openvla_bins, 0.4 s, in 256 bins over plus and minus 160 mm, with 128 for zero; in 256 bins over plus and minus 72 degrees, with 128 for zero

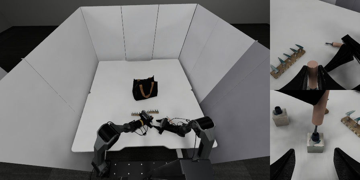R 184 295 932, -71 -2 70, 53 -67 52, 51. L 138 234 900, 72 -12 68, 60 59 -54, 13. Camera 963, -2 -63 -78

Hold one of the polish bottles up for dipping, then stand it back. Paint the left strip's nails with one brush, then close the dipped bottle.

128 128 128 128 128 128 132 128 133 133 128 128 128 0
